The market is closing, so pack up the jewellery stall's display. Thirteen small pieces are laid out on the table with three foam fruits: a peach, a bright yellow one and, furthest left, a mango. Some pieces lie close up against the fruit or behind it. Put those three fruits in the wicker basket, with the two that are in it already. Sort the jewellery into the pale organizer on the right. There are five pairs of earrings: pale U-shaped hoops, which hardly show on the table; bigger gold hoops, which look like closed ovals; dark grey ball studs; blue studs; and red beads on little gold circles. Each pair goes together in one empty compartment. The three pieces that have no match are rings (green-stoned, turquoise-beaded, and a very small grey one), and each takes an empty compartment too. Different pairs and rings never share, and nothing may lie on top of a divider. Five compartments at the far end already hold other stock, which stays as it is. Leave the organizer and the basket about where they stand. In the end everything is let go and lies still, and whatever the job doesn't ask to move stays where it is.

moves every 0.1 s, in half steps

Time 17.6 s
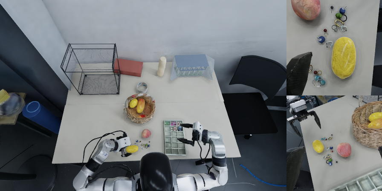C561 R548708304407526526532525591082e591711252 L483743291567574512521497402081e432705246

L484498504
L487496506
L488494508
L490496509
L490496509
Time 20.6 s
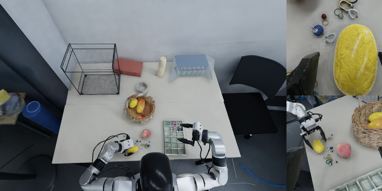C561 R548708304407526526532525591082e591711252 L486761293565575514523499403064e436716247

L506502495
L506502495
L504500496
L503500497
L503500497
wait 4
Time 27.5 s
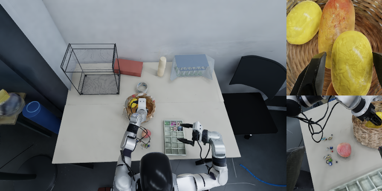C561 R548708304407526526532525591082e591711252 L501748357503577564600501495049e482708288

hold
hold
hold
hold
L502474493513502499500
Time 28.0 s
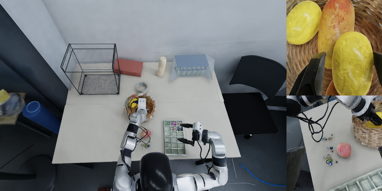C561 R548708304407526526532525591082e591711252 L501747357503577563600500495049e482708288

L502448487526506498500
L508418476538510495500
L511404474544512495500
L509414457541518495532
L504428445537524493532
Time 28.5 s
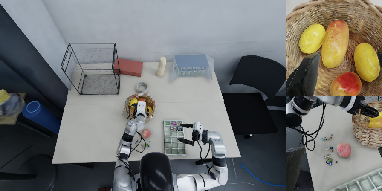C561 R548708304407526526532525591082e591711252 L500733351509558581599502488070e474721282

L506460432519532494519
L509486430503540497500
L515508430490544501500
L513522431484544504500
L514528433481544503500e444490486
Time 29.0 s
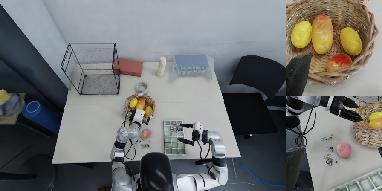C561 R548708304407526526532525591082e591711252 L501731338530557576592502462080e465725278

L510530434480542505500e438482486
L519534431480544505500
L526536428479546503500
L516532434481540506500
L508530444484534509500
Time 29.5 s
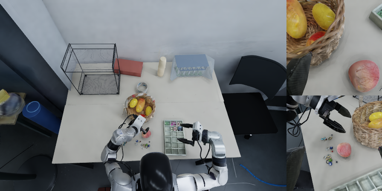C561 R548708304407526526532525591082e591711252 L503736324548567557576501435080e455721276

L505524455487526506500e464472490
L501518472491516505500e465472491
L501512480493510501500
L515510475492514497500
L504508480494512500500
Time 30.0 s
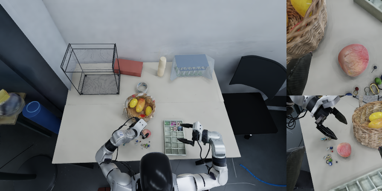C561 R548708304407526526532525591082e591711252 L504740318551573546566500425080e450716275

L501508483496510501500e482478495
L496506487497508503500e480474496
L499508484494508503500
L508508479493510498500
L503504489496504498500
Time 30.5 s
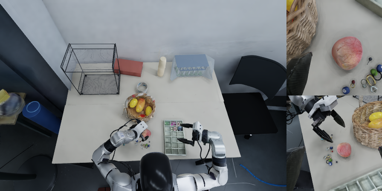C561 R548708304407526526532525591082e591711252 L504741315552575540560501420080e448713274

hold
hold
hold
hold
hold
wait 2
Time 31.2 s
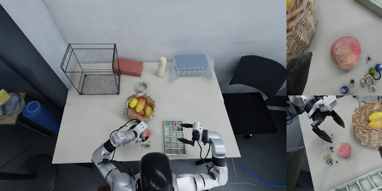C561 R548708304407526526532525591082e591711252 L504741315553575540560500420080e448713274

hold
hold
hold
L511524509
L523548517
L516544518
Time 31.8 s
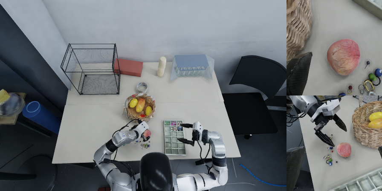C561 R548708304407526526532525591082e591711252 L507744315554574539560498420080e449715274

L511544515
L507542510
L508546509
L504530507
L503526506
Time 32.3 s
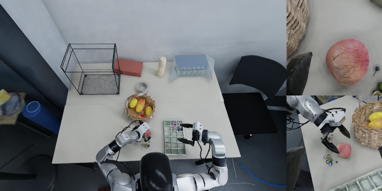C561 R548708304407526526532525591082e591711252 L509753317553575539561498421080e451719273

L501524504
L501524501
L501520501
L501514501
L501514501
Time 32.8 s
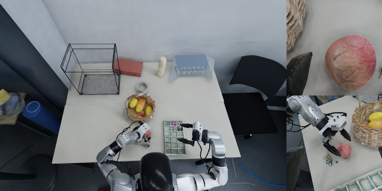C561 R548708304407526526532525591082e591711252 L509758317553575540561498421080e451721272

L501516501
L500518500
L501512499
L503506500
L503502500
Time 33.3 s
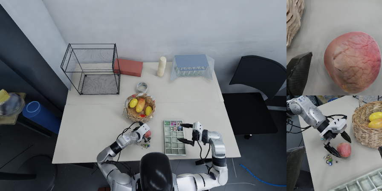C561 R548708304407526526532525591082e591711252 L509760317553575540561498421080e451721272

hold
hold
hold
hold
hold
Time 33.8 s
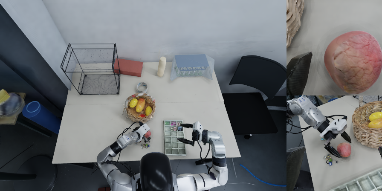C561 R548708304407526526532525591082e591711252 L508760317553575540561499421080e451722272

hold
hold
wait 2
L500498500500500500460
L500498500500500500460
L500498500500500500469
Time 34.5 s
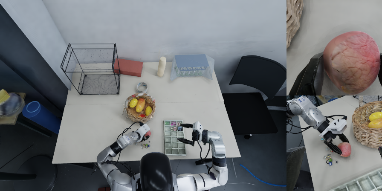C561 R548708304407526526532525591082e591711252 L509760317553575540561499421050e451722272

L499498501500500500488
L500500500500500500489
L499500501500500500489
L499500501500500500489
hold
hold
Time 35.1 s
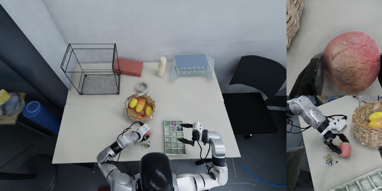C561 R548708304407526526532525591082e591711252 L509760317553575540560499420049e451721272

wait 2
L498464504
L500426506501496499490
L499392514505488490490
L503378521508482482490
L503380536515474478490
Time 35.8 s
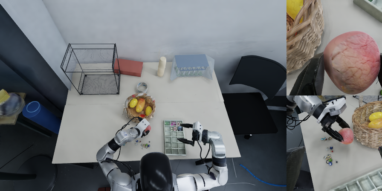C561 R548708304407526526532525591082e591711252 L508742322552570549567502426049e452717276

L504384543518472475490
L496408552519468477490
L490424563521468475490
L485456573521468478490
L481476583524468481490
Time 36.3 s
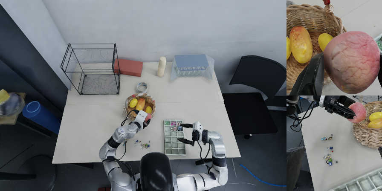C561 R548708304407526526532525591082e591711252 L507725335549552570582500443049e455716278

L480490567519474488490
L485516560509478495490
L489536562503482500490
L490540558500484500490
L492550551491488505490
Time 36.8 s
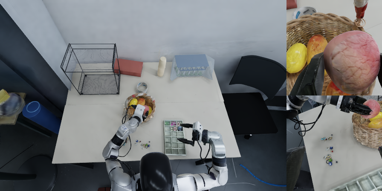C561 R548708304407526526532525591082e591711252 L504730349539547579590499457049e459718280

L497556541483492511490
L500554533481496512490
L493548528481496512490
L493540525481498509490
L496536522483498508490
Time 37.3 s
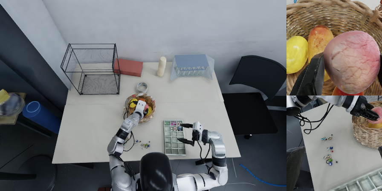C561 R548708304407526526532525591082e591711252 L504739356533559573591499460049e466714284

L495530518485498508490
L495526513488498508490
L498514510494500505490
L500512508496500504490
L500510508496500504490
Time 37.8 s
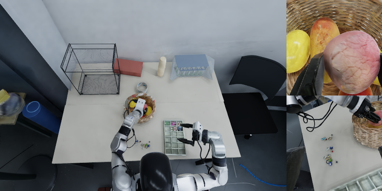C561 R548708304407526526532525591082e591711252 L502744358530566569592499461049e470710287

L501510510493500504490
L499510511491500505490
L501510510494502505490
L494510505497500506490
L497504503
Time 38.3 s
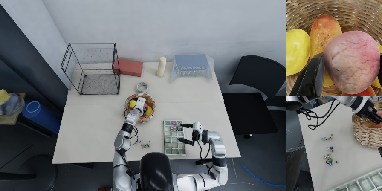C561 R548708304407526526532525591082e591711252 L502746360529569566592498462049e475707288

hold
hold
L504496502
L504496502
hold
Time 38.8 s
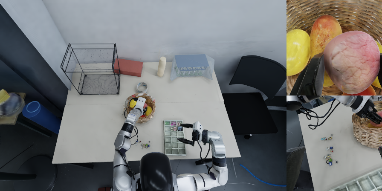C561 R548708304407526526532525591082e591711252 L502746360528569566592499462048e475706289

hold
hold
L501498499500500500516
L501500499500500500516
L501500499500500500511
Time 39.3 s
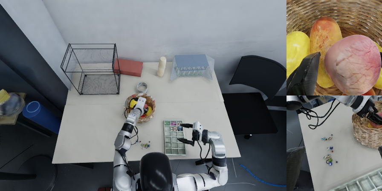C561 R548708304407526526532525591082e591711252 L503745360528569567592500461062e475706289

hold
hold
hold
hold
L504482483512502495500
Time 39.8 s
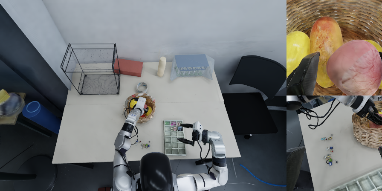C561 R548708304407526526532525591082e591711252 L503745360528569567592501461063e475706289

L507462466523504490500
L513436452532506484500
L529412452536510480500
L523428463529508484500
L502430463525506486500
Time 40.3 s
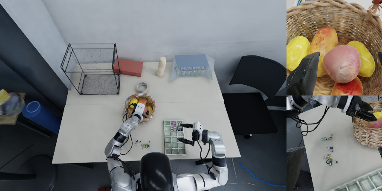C561 R548708304407526526532525591082e591711253 L503736351535552578591502458063e460717281

L486434458522506485500
L475436458520506487500
R482518501500494492500 L468456453512510489500
R464534503502486485500 L450476454505510493500
R452546503504482480500 L438490453502510496500
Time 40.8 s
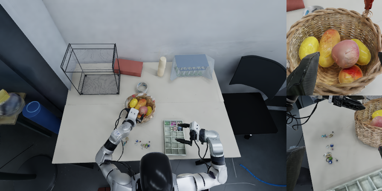C561 R544711305407531521529523593082e591711254 L494728342541544580589502454063e449718272

R449552503502482479500e495496524 L441490453500510497500
R448554502502482479500e493496528 L438490456502510496500
R450552502502482479500 L440492458499510496500
R450552502502482479500 L438490459500508494500
R450554502502482479500 L435488459502508496500
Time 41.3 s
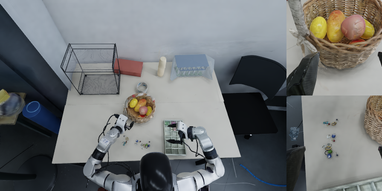C561 R533721305411544510519517597082e589711261 L480730331546547575585500448063e438715258

R450554502502480479500 L434488460503508497500
R450554502502480479500 L432486462506508497500e477480437
R452554503505480479500 L428488463504508499500e483482440
R455556504504482478500 L424482467507506502500
R455554504505482479500 L419482468506506503500
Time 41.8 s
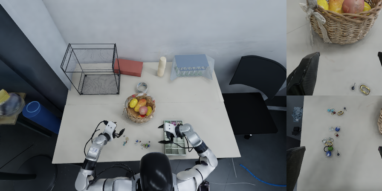C561 R523731306417555499507512599082e584713269 L468732321552548570581497442063e433710245

R455552504505482479500 L421484467506506503500
R455552504507482480500 L421486467506506503500
R454550506508482479500 L419488465507506505500
R454548506509480481500 L417492462504506504500
R456546508509480481500 L418494461504506504500
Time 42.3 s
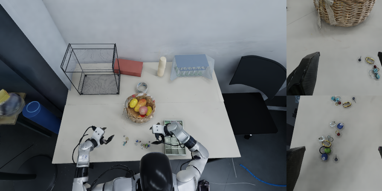C561 R512742306427567489492508599082e575715278 L451732311557549566577497436063e433708236

R454548506509480481500 L417496459501506504500
R457544507509482481500 L421500458501504504500
R464540505509484483500 L427502461500502506500
R471528504509486486500 L442502469501502504500
R474524504509486489500 L461500481
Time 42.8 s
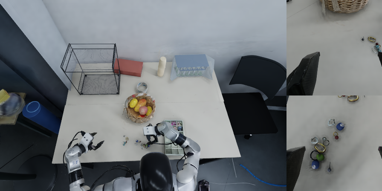C561 R504751307437576484481505598082e566716284 L439733303560549563573499432063e433707234

R473520503508486490500 L478500490
R474518504508488490500 L487500495
R480514505506490492500 L489500497
R481510503506492495500 L489500497
R483508505506492495500 L489500497
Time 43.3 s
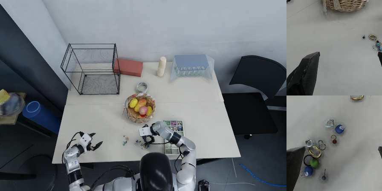C561 R500755307443580482475504597082e560716286 L437733303560550563573499432063e433707234

R481506503507492496500 L492498497
R483506505507492496500 L493498498
R484504504506492497500
R487498504506494497500
R491494502504496499500
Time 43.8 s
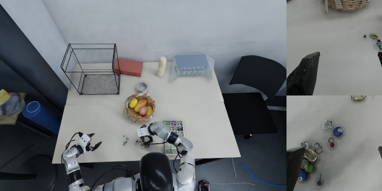C561 R498757307445582482472503596082e557716287 L436733303559550564574499433063e433707233

R493492501
R491492502
R491492502
R493494501
R497498500
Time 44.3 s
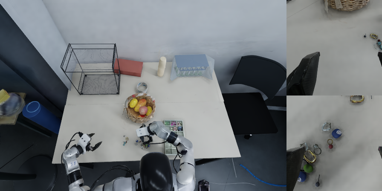C561 R497757307445582482471502596082e557715287 L436733303559550564574499433063e433707233

hold
hold
R496502498500498500460
R492508497500498500460
R490512495500500500460
R490514495500502500473
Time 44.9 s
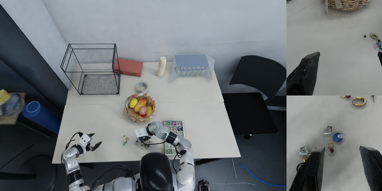C561 R496757307446582481470501595033e556716287 L436733303559550564574499433063e433707233

R492514497500502500485
R492518494500502500495
R493518495
R493516495
R493518495
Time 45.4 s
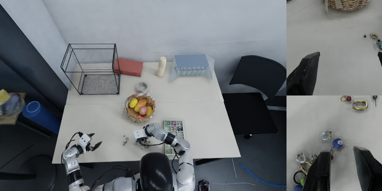C561 R494759306445582482470500595023e554717287 L436733303559550564574499433063e433707233

R496520496
R496520496
R496520496
R497520497
R500522497
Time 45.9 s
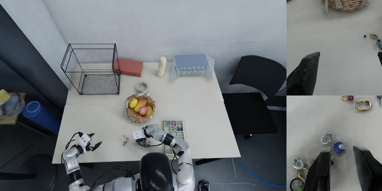C561 R492763305445582483470500595023e553719286 L436733303559550564574499433063e433707233

R501518499
R503514497
R503510497
R502510496
R501510499
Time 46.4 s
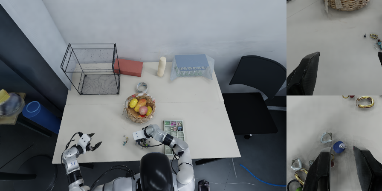C561 R492764305445582483470500595023e552719286 L436733303559550564574499433063e433707233

R500510497
R503510497
R502510496
R503512497
R503512497
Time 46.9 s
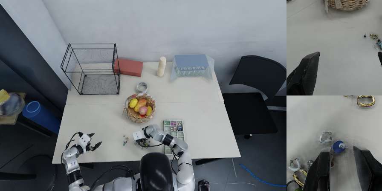C561 R492765305445582483470500595023e552720285 L436733303559550564574499433063e433707233

R502510496
R502510496
R500510497
R500512497
R502512496
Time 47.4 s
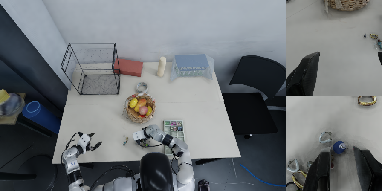C561 R492766305445582483470500595023e552720285 L436733303559550564574499433063e433707233

R503510497
R503510497
R503510497
R502512496
R500500500500500500500
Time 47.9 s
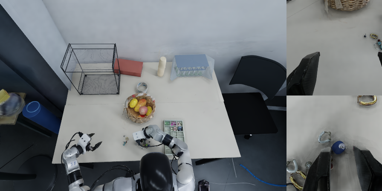C561 R492767305445582483470500595023e552720285 L436733303559550564574499433063e433707233

hold
hold
hold
R501500501500500500477
R500502500500500500477
R500502500500500500490
